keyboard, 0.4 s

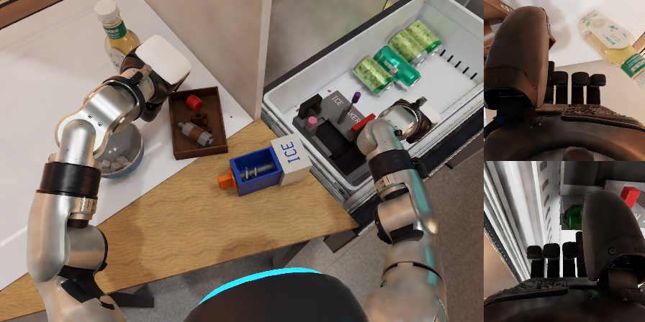R 325 680 386, -28 86 43, 81 -2 58, 22, tips -63 82 184, -69 121 189, -56 85 122, -74 95 117, -93 101 109. L -147 535 379, -6 96 26, -60 17 -78, 40, tips -25 -66 198, -26 -126 203, -29 -83 134, -49 -88 131, -70 -93 128. Camera 630, 0 91 41, 100 0 0

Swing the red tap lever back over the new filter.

R> a7 r52 w5 i1 q6 l3 z16 thumb -1 -4 2 index -1 4 2 L> a51 r17 s74 k11 q10 l11 z13 thumb 0 3 1 index 0 -2 1
